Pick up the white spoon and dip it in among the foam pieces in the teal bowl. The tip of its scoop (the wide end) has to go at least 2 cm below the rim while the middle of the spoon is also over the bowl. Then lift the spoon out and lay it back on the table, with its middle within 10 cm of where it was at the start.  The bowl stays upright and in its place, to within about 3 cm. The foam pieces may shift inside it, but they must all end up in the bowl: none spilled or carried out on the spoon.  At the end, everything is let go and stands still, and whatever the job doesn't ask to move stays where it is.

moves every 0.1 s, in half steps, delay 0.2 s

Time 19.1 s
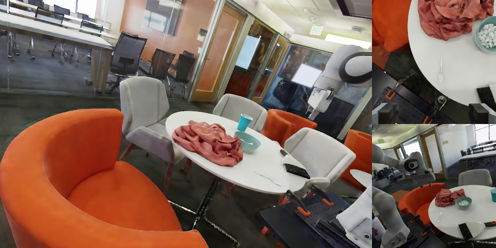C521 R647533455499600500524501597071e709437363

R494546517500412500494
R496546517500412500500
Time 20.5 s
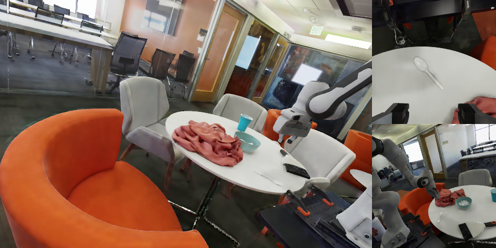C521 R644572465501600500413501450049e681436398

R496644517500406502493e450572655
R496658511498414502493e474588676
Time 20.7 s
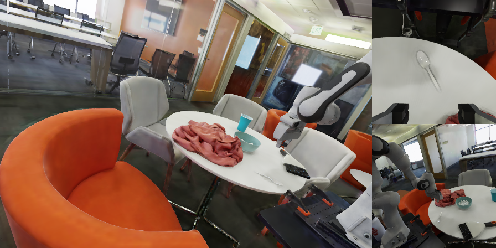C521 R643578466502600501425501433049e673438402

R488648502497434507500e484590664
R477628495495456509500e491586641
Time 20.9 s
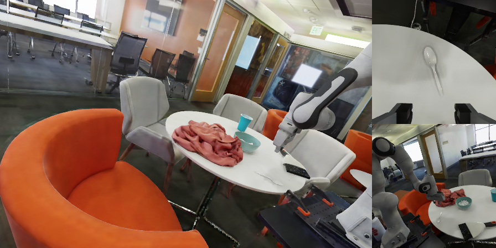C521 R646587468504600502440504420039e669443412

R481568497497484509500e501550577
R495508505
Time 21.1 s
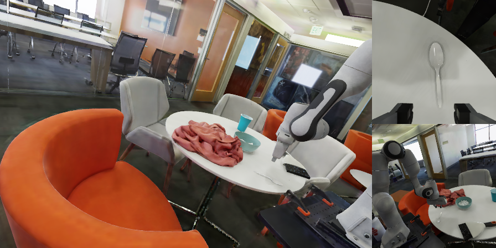C521 R644602467501600500456500410041e668450424

R494484501
R499498494
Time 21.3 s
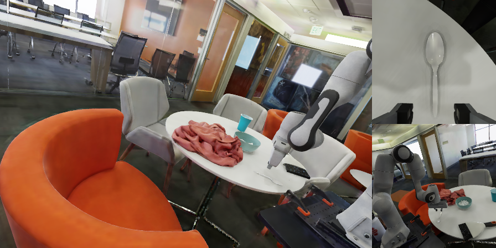C521 R643603468500600501456500410041e668453429

R502504500
R500502502
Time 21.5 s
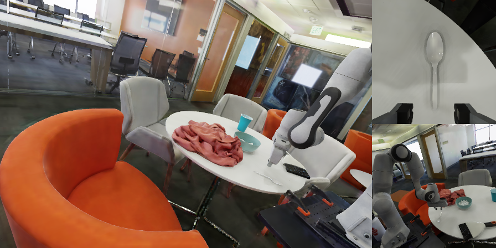C521 R643603467500600500456500410041e668452428

hold
hold
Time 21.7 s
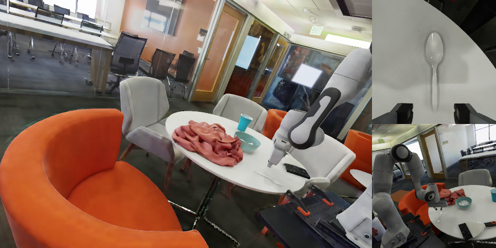C521 R643603468500600500456500410041e668453428

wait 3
R502524498
R503548495
R506566497
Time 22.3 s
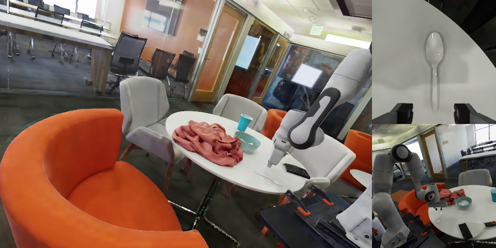C521 R643604467500600500456500410041e667454430

R504562499
R502546502
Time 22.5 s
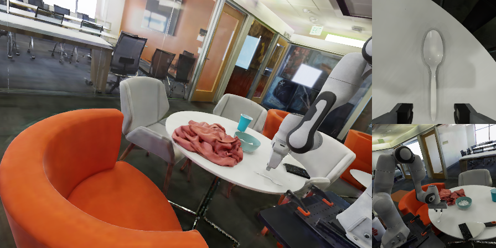C521 R643611466500600500456500410041e664459434

R500538500e492536527
R500526502e499526520
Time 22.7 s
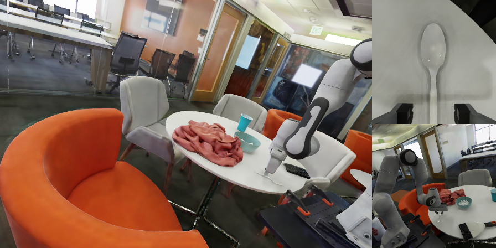C521 R644617466500600500456500410041e662464437

R502520502
R503508504500498500460
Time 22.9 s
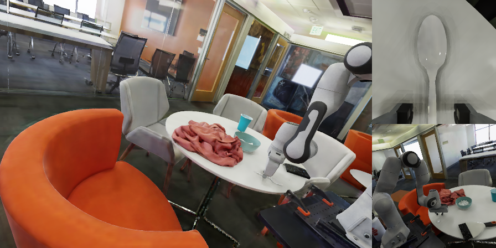C521 R644620466500600500456500410041e661467439

R498502498500498500460
R497500496500500500474
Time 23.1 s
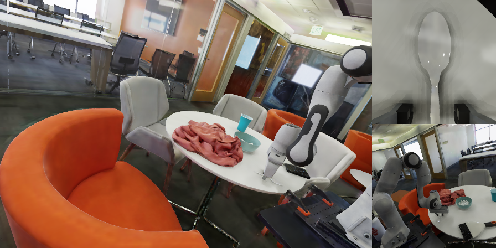C521 R644621467500600500456500410025e661468440

R500500498500500500492
R500500498500500500492
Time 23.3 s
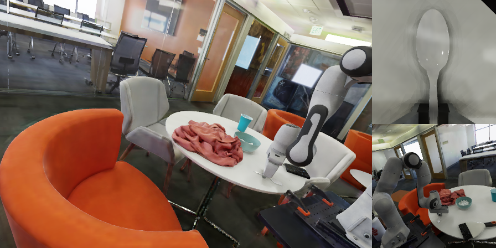C521 R644621467500600500457500410008e661468440

R502500500500500500492
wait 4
R500482500
R498466502
R494434515500500502492
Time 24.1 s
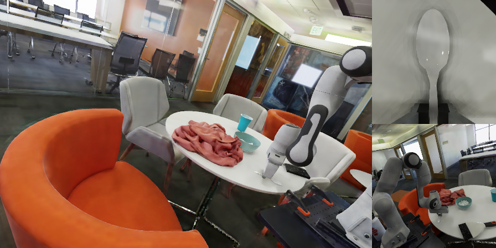C521 R644620467500600500457500410008e661467440

R490418526501500506492
R484410555506500511492
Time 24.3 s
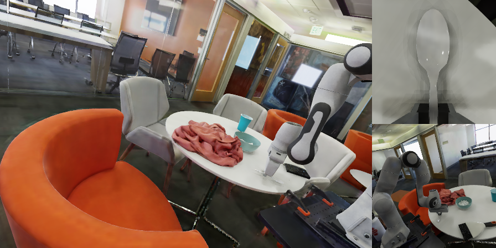C521 R643615468499600501456500410008e665462437

R476410572507500517492
R465424592509500521492e604484507
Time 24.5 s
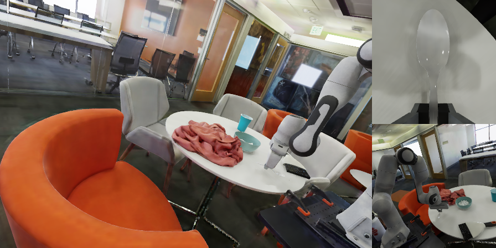C521 R642605473495600503456501410008e672457434

R462434599508500523492e600504519
R464450609510500525492
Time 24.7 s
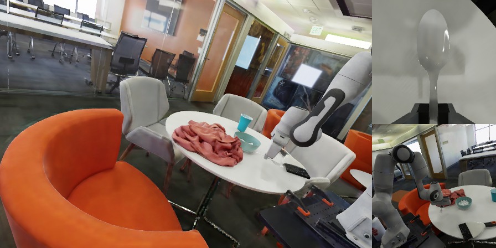C521 R638596482488599507456501410008e682454434

R455458608510498525492
R448466611510498525492
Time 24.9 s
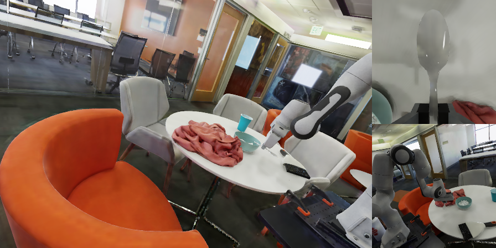C521 R635590494479597511456501410008e690455436

R455472616510500527492e570570552
R460482621512500527492e576590559
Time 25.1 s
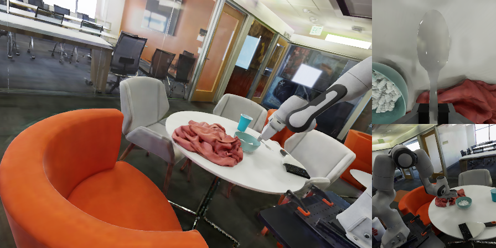C521 R631587502472595514456501410008e694459439

R460486621512500527492
R455492616512500525492
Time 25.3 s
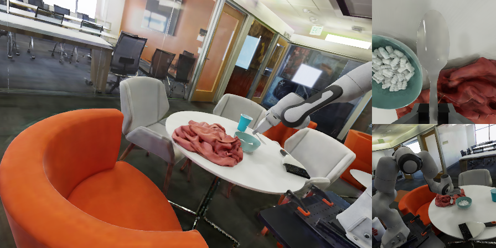C521 R626584515463591519456500410008e700466444

R448492613512498525492
R462498599509498521492e528608536
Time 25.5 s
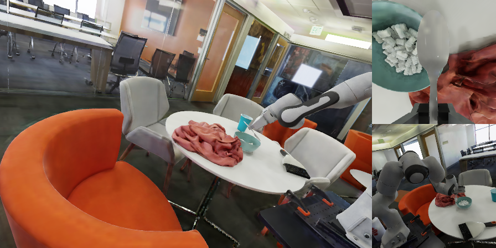C521 R621583530452584524456500410008e707478451

R472502583507498519492e529610530
R485498559506500513492
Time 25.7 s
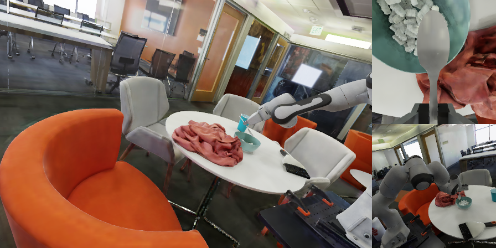C521 R616583541445579527456500410008e709489455

R484496543505500507492
R485494518
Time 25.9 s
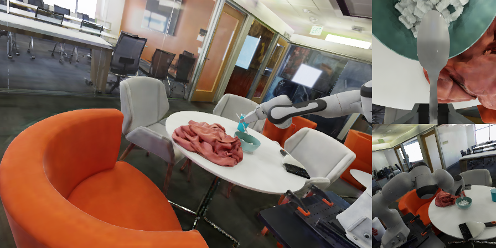C521 R615584547441575529456500410008e711497457

R495496509e506518501
R504498501e514514498
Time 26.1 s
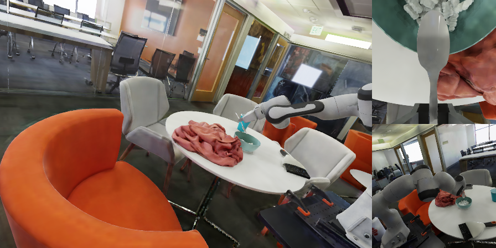C521 R613583550440575530456501410008e710500458

R504498501
R500496502
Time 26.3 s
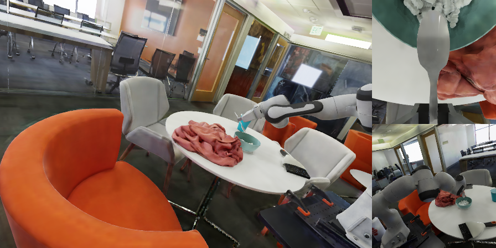C521 R613584549440575530456500410008e711501458

R496494503
R501496504
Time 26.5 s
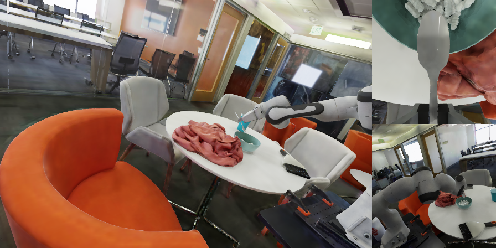C521 R613584549440574529456500410008e712502458

hold
hold
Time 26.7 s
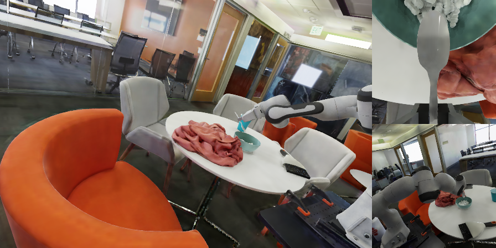C521 R613583550440575530456501410008e711502458

hold
hold
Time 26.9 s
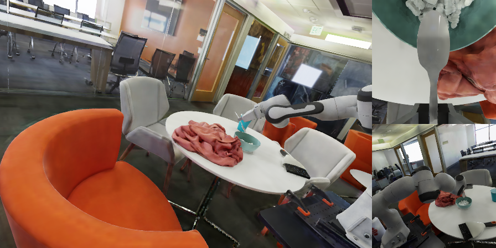C521 R613583550440575530456500410008e711502458

hold
R509522493
R514544488
R522560485
R521558489e526556498
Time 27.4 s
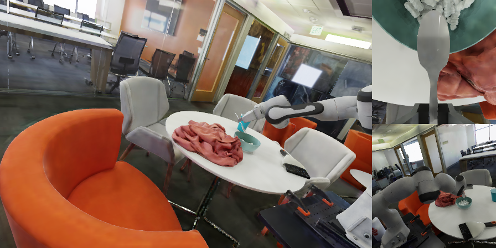C521 R615587548441575529456500410008e712504458

R517544491e528554496
R518538495
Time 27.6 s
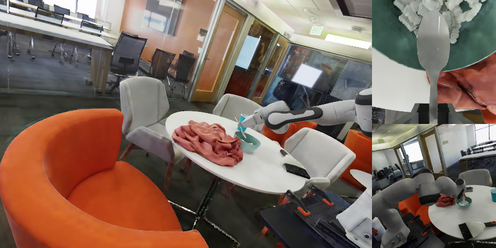C521 R616594547440575529457500410008e714509458

R512526496
R502516498
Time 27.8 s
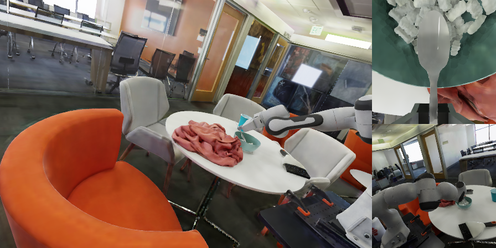C521 R619598546440575529456500410008e716513458

R502508500e508520497
R502506502e510520497
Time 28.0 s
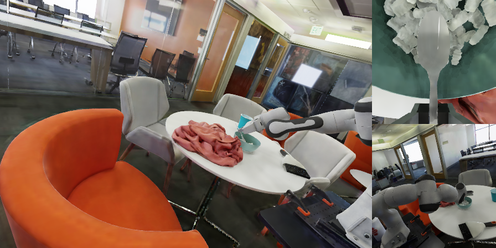C521 R619600545440575529456500410008e717515457

hold
hold
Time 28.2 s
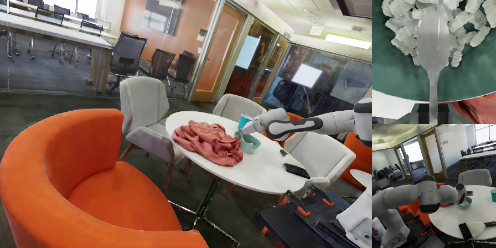C521 R619600545440574529456500410008e718516457

R496498501
hold
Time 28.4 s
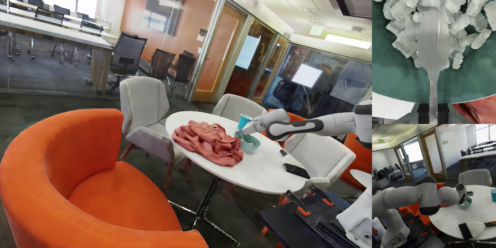C521 R620600546440574529456500410008e718517457

hold
hold
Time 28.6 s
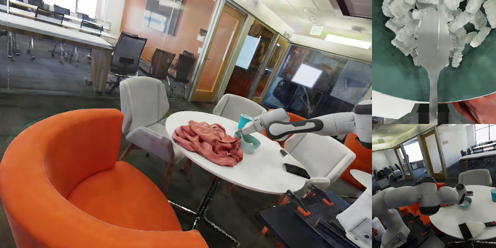C521 R619600546440574529456500410008e718517457

hold
hold
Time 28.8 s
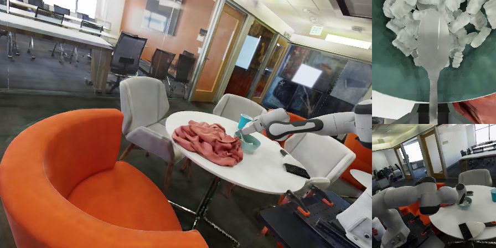C521 R619600546440575529456500410008e718516457

hold
R494486503
R490472503
R483446496498500498492
R482434487495500495492e507456495
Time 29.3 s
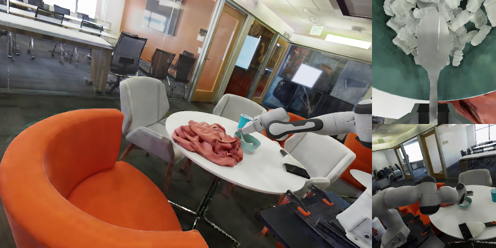C521 R618598546440574530456501410008e718515457

R496432448492500485492e518420487
R514442415489500477492
